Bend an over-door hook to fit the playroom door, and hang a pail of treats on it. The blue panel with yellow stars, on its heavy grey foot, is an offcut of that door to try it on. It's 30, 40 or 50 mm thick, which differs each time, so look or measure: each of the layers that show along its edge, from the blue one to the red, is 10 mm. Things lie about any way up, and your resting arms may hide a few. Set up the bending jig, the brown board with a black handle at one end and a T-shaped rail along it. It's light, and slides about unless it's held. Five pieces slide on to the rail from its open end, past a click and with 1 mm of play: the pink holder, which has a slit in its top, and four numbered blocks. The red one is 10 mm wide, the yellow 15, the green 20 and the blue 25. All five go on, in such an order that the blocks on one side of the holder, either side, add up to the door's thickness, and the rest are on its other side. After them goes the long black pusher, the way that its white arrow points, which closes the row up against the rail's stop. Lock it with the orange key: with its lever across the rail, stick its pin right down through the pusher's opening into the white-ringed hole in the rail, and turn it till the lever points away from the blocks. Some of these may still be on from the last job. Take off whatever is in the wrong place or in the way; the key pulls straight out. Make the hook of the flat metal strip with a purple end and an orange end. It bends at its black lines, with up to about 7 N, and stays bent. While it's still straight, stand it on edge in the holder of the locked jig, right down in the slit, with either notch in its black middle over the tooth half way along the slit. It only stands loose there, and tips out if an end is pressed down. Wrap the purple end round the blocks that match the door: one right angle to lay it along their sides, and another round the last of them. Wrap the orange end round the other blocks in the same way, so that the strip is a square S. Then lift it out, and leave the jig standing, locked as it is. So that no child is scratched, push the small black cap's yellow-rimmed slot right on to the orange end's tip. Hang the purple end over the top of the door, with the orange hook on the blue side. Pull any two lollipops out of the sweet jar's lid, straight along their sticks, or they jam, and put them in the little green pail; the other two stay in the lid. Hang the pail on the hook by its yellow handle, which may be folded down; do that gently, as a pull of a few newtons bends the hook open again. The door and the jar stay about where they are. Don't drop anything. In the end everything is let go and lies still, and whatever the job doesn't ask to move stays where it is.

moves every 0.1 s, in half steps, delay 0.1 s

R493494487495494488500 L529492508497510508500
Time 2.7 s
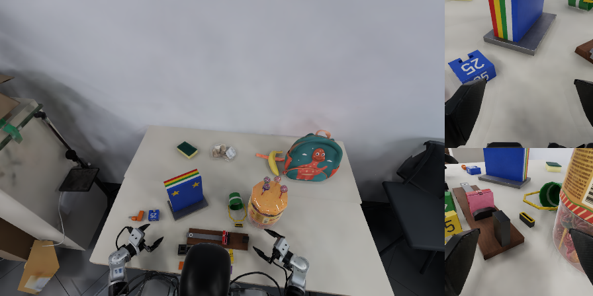C550 R543737332422514562562497578082e556722263 L433744342560532573578499437081e422722266

R488488475490488477500 L555484515493522515500
R486486475490486477500 L557482515493522517500
R484480477490486475500 L561484515493522517500
R484480473488486473500 L567482515492524519500
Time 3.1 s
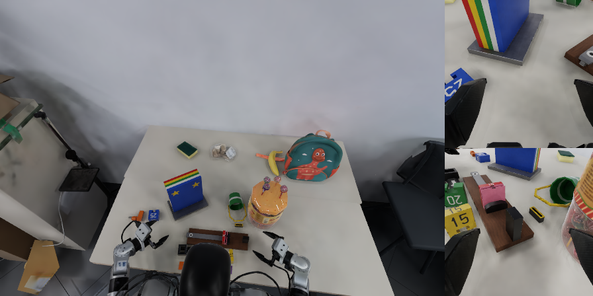C550 R541735328421526555556495583082e559719260 L441742344565539566571502429081e420720269

R486482477490488475500 L559484515493522517500
R486482477490488477500 L559486513492522519500
R488482475490488473500 L565486515492524519500
R490486479490488475500e523454490 L555486513494522519500
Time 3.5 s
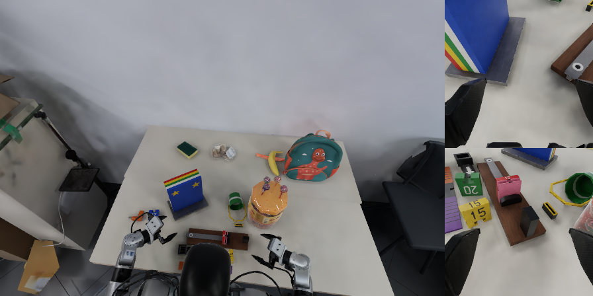C550 R539733324422542546548493588082e563712257 L451738347569548554559506420081e418718276

R489488487492488475500e524456502 L559492507489522517500
R487490491490486473500 L565492507490524521500
R489494493490490479500 L553494506491520517500
R490502503488490477500 L556504495490520519500
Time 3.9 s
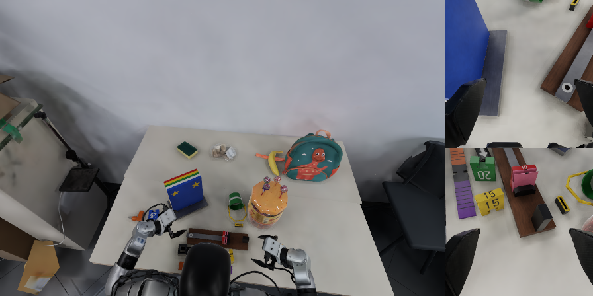C550 R537731321426558535538492592082e568704258 L462735349570557542546509411081e417714288

R491508513488488473500 L564506493488524521500
R493508511490490479500 L550500494493520517500
R497520516486490477491 L547514484492520519500
R496528526486488471491 L554518479492524523500
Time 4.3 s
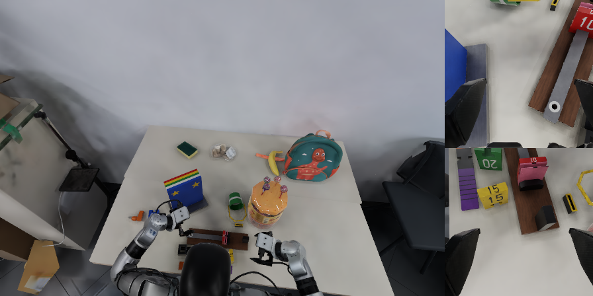C550 R534731322432569526529493595080e570699265 L472735348569566529533507406081e420712298

R502524524488492475494 L549508488496520518500
R504536520484494475482 L549518480492520519495
R504538528484492471482 L554520475492522521495
R504528528486492473490 L549512482495520516500
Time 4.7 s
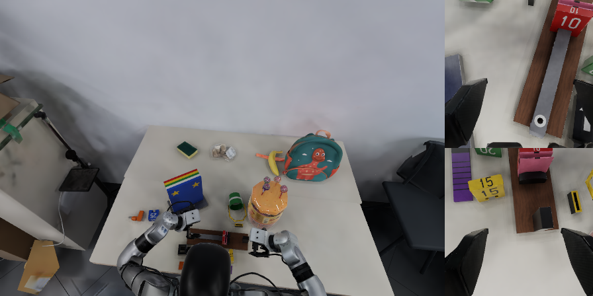C550 R532734329443581515518494598057e571697276 L483737343565575514516505401077e425710307

R507538517482494473481 L543516480496518518494
R508534519484492473482 L543516482496518518495
R504528528488492473489 L547512484497518518500
R509522515490496481500 L526510494499510512500
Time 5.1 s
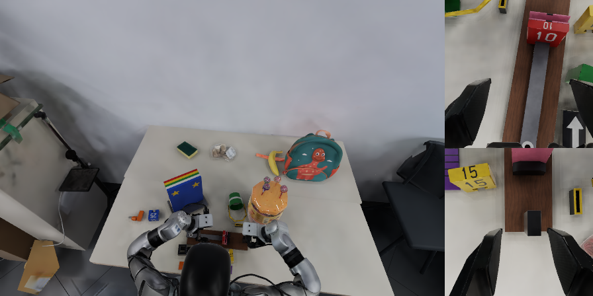C550 R531739332455589504510500599039e568698286 L492740339558581503502502400073e432709313

R511514507495502490500 L520508496499508510494
R511502507 L522502500501508508494
R505496510e502486504 L526500500503508508500
R505496510e502484504 L520500502503506508500
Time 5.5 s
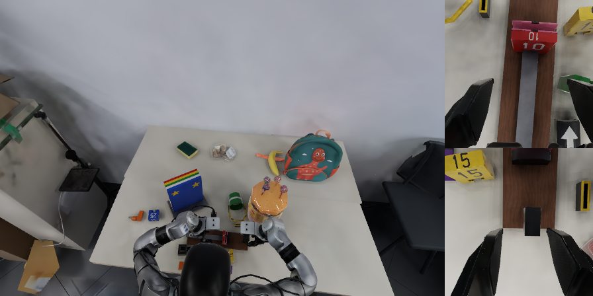C550 R532741332458591501510503599038e567698289 L495742336554584498497500400068e436708317

R503494508 L516498505503506508500
R500496506 L516498505502504506500
R500496506 L516498505502504506500
R500496506 L516496505504504504500
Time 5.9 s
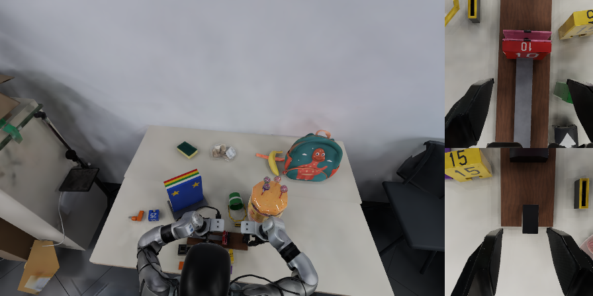C550 R532741332459591502511503599038e568696289 L497743335551586494493498400067e439707319

R500496504 L513494509504504504500
L509494509
L507492511
L507490513506500500500
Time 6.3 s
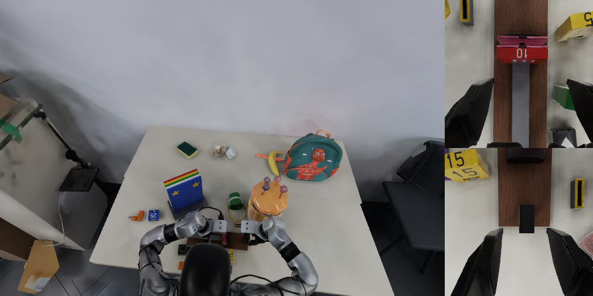C550 R533740333458591503511502599038e568696289 L499744334549587492491496401067e441707319

L505488514506500500500
L505488514508500499500
L505488514508500499500
L505492510
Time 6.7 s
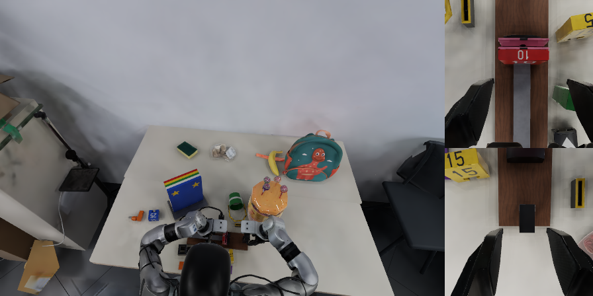C550 R533740333459591503511502599038e568696289 L499743335549587493490498401067e442706320

L502494506
L500498504
hold
hold
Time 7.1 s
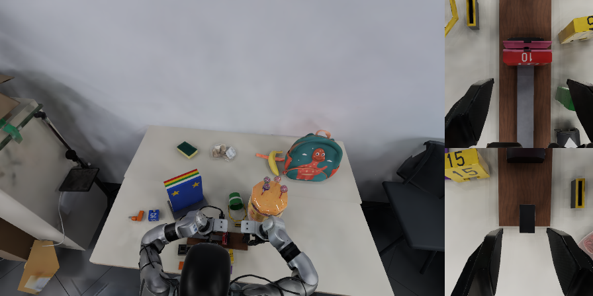C550 R533740333459591503511502599038e568696289 L499742335549587494490499401067e442706320

R494514502
R488526505502500500500
R487532507
R496524504
R498522500
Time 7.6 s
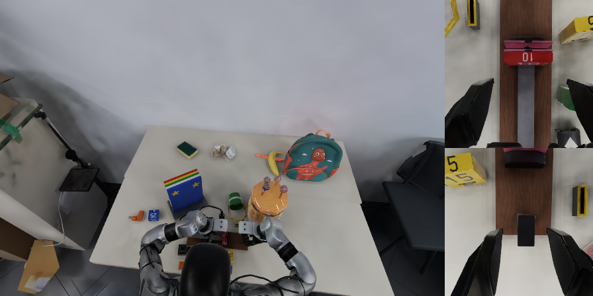C550 R530744334458591504511501599038e567698290 L499742336549587494490499400067e442706320

R496520500
R494522500
R496522500
R496522500
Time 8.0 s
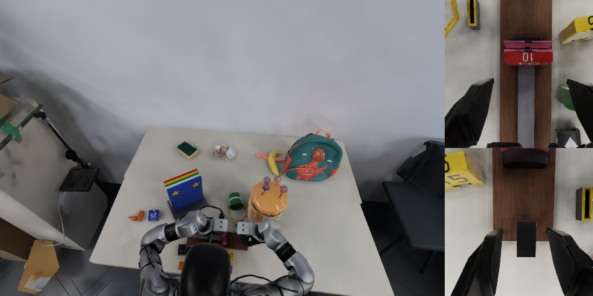C550 R529746334458591504511501599038e566700291 L499742336549587494490499400067e442706320

R496522500
R498516498
R500512498
R500506498
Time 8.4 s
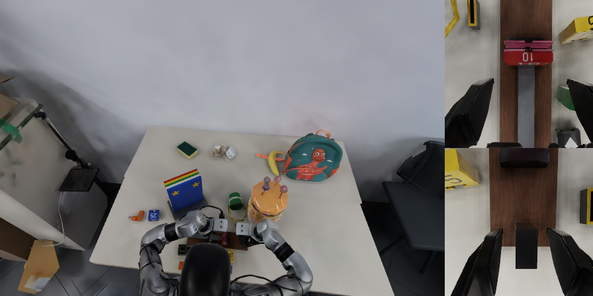C550 R528748334458591504511501599038e565701291 L499742336549587494490499400067e442706320

R500506498
R500506498
R500504498500500500462
R502504500500500500462
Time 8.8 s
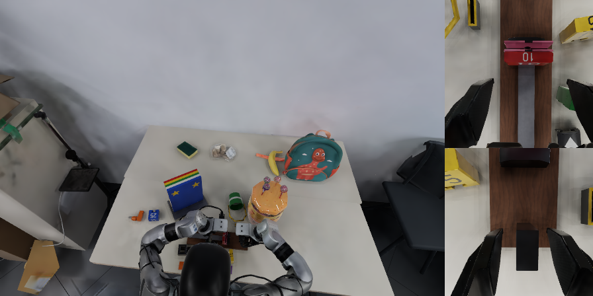C550 R528749334458591504511501599032e565701291 L499742336549587494490499400067e442706320

R502502500500500500476
R500500500502500500487
R500500500500500500487
R500500500500500500487
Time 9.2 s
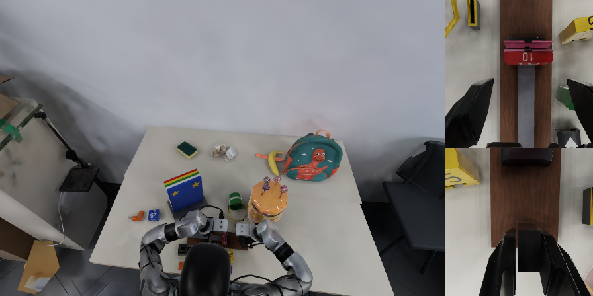C550 R528749334458591504511501599014e565701291 L499742336549587494490499400067e442706320

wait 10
L512512501500498498500
L520522502
L524530502500498496500
L512524499
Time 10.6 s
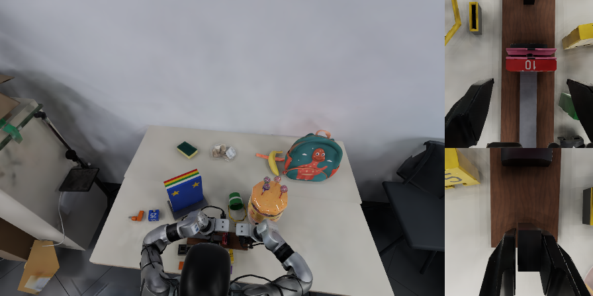C550 R528749334458591504511501599014e565701291 L502744336550586495491500400067e443707320

L510522495
L510520495
L509522493
L508522495
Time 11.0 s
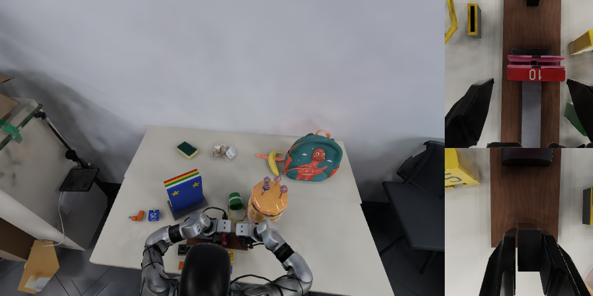C550 R528749334458591504511501599014e565701291 L504747337551586496492500400067e445709319

L507522493
L509522493
L507520493
L505514494
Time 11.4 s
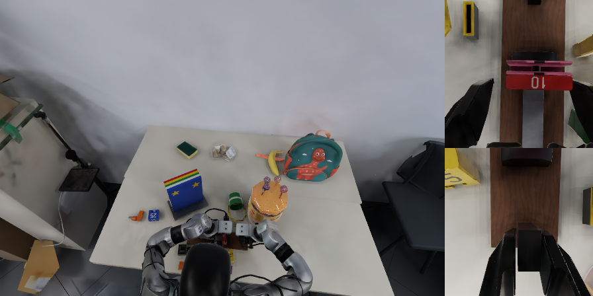C550 R528749334458591504511501599014e565701291 L505749337551586496492500400067e446710319

L501510494
L501506492
L501506492
L501506492498502500495
L501506492498502500495
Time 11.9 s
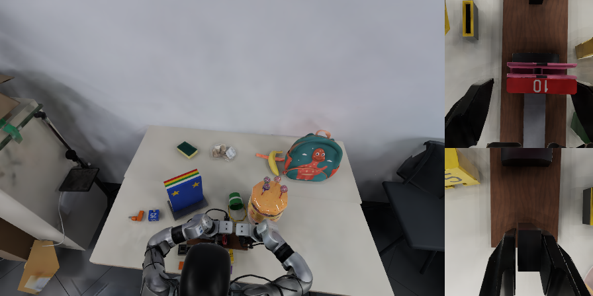C550 R528749334458591504511501599014e565701291 L506750337551586496492500400066e446711319

L501504494500502500492
L502502496500500500492
L500500498500500500492
L500500498500500500492
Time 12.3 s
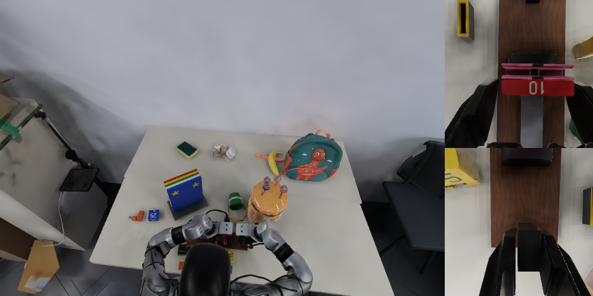C550 R528749334458591504511501599014e565701291 L506751336551586495491500400056e446711318

L500500500500500500492
L500500500500500500492
L498500500500500500492
L500500500500500500492
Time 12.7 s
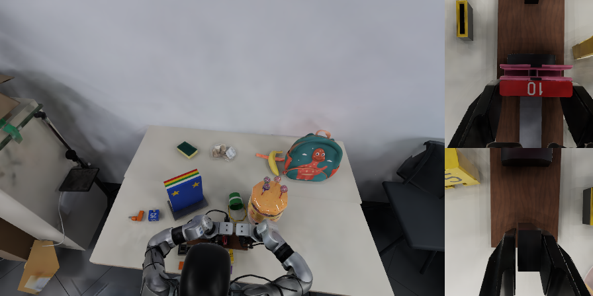C550 R528749334458591504511501599014e565701291 L506751336551586495491500400046e447711318

L500500500500500500492
L500500500500500500495
L500500500500500500495
L500500500500500500506
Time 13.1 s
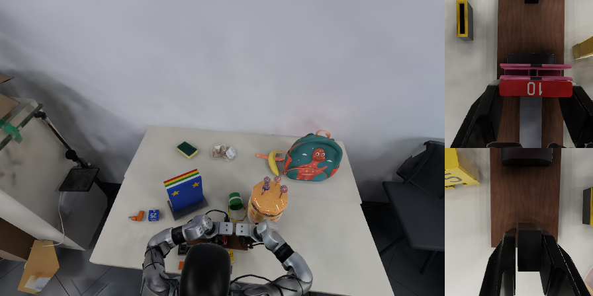C550 R528749334458591504511501599014e565701291 L506751336551586495491500400044e446711318

hold
hold
hold
L478500502
L454500504
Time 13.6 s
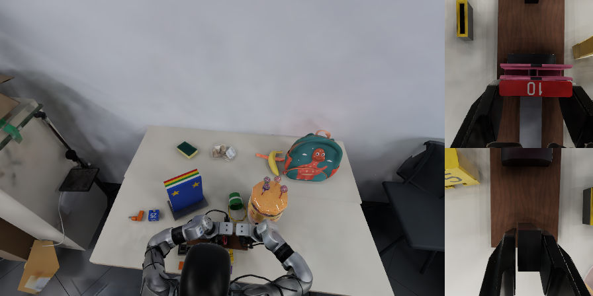C550 R528749334458591504511501599014e565701291 L505751336551586495491500400044e445711318

L438500505
L436500505498498500500
L438500505
L438500505
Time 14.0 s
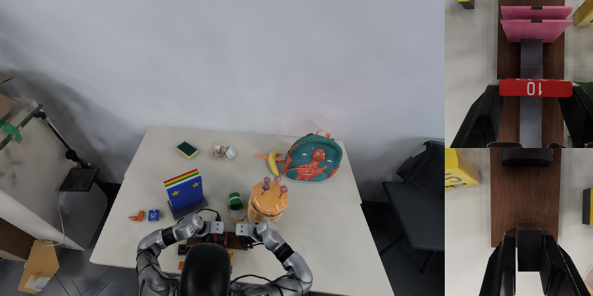C550 R528749334458591504511501599014e565701291 L495751337551586496491500400045e437710316

L438500505
L436500505
L436500505
L436500505
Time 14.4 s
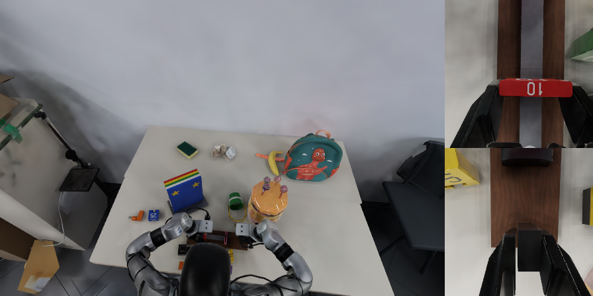C550 R528749334458591504511501599014e565701291 L483751338551586496491500400045e428708311

L436500505
L436502507
L456502506
L460502505
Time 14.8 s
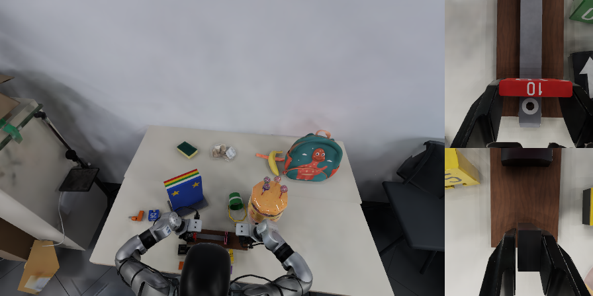C550 R528749334458591504511501599014e565701291 L474751339551586496491500400045e423706307

L458502503
L454502506
L468502505
L472502504
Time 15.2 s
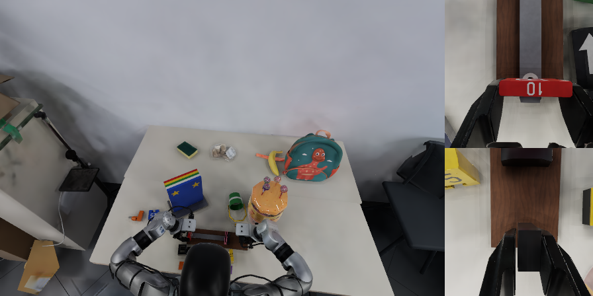C550 R528749334458591504510501599014e565701291 L469751339552585495490501401045e420705305

L470502502498494502500
L470502502
L470502504
L474502504
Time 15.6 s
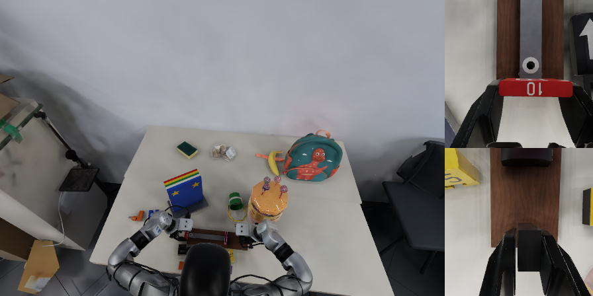C550 R528749334458591504510501599014e565701291 L465751340551586496490501400045e419704303

L476502504
L478500504
L486496505
L490496505
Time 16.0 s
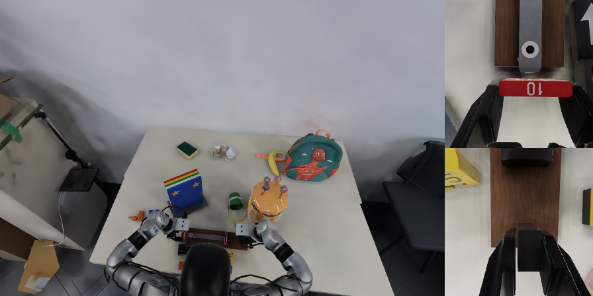C550 R528749334458591504510501599014e565701291 L462752340551586495491500400045e418703302

L494496502
L494496502
L494496502
L496496502
hold
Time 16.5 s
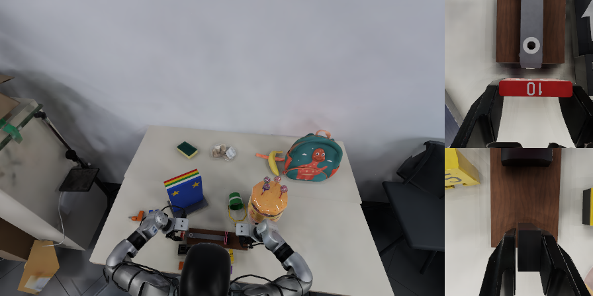C550 R528749334458591504510501599014e565701291 L461751340550586496492500400045e418703302

hold
hold
hold
hold
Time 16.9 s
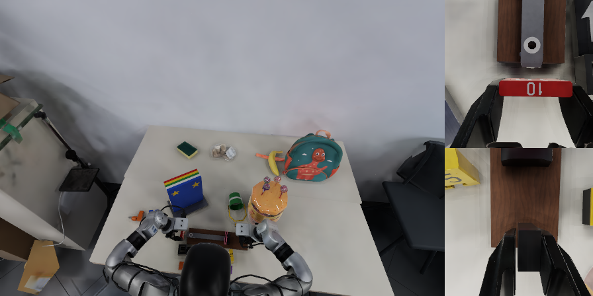C550 R528749334458591504510501599014e565701291 L461751340551586496492500400045e417703302

L488482499500496500490
L476464500498492498490
L462472499498478498490
L456490498498468494490
L446504498500462496490
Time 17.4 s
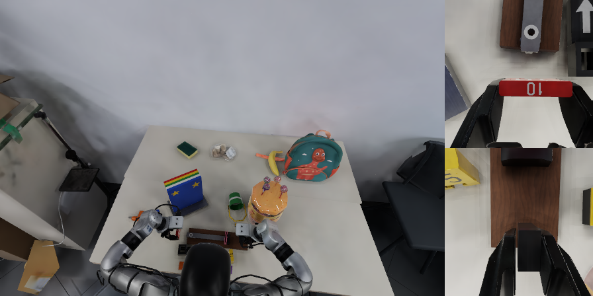C550 R528749334458591504510501599014e565701291 L456748339551586498501498400044e415700299

L442500505502460496490
L438498503504460500490
L438496503504462500490
L454494506504474502490
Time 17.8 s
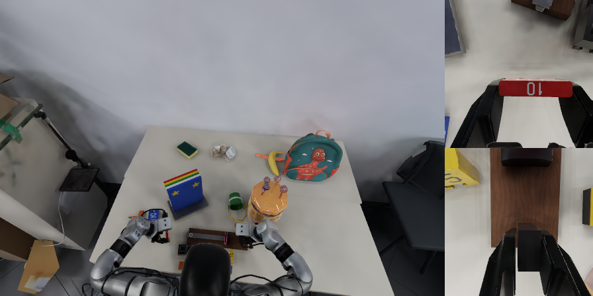C550 R528749334458591504510501599014e565701291 L444750338550586509525496403044e411696292

L466494507506480500490
L466500503504482502490
L464504499502484504490
L470502502504486504490
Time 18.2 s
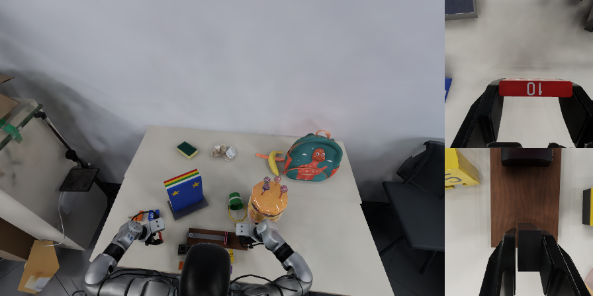C550 R528749334458591504510501599014e565701291 L438750337548586516537497407044e410693288

L480502504502490502490
L488506503
L494512504
L496518502
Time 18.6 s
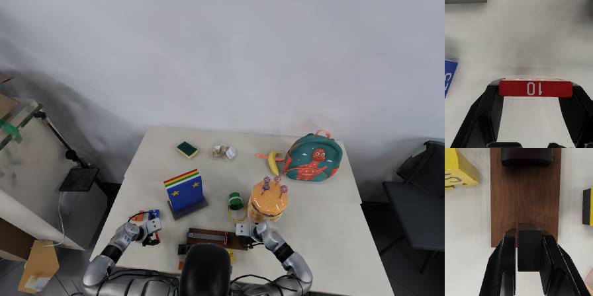C550 R528749334458591504510501599014e565701291 L435750337546586519542498409044e409692287

L496522500
L494522499
L494516499
L494510499
